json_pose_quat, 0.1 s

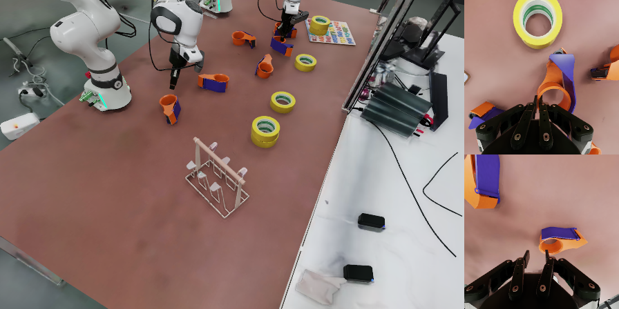R 230 -382 106, -23 -18 -96, 46 -89 6, 42. L 513 317 74, -1 -2 -100, -39 -92 2, 8. Camera 851 -1134 873, -22 55 -80, 89 45 6
{"right": {"position": [0.230, -0.382, 0.106], "rotation": [0.064, 0.962, 0.229, -0.135], "gripper": 0.042}, "left": {"position": [0.513, 0.317, 0.074], "rotation": [0.009, 0.980, -0.199, -0.001], "gripper": 0.008}}

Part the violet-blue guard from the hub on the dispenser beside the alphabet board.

{"right": {"position": [0.230, -0.383, 0.102], "rotation": [0.065, 0.960, 0.235, -0.139]}, "left": {"position": [0.516, 0.321, 0.074], "rotation": [-0.002, 0.980, -0.199, 0.001], "gripper": 0.000}}
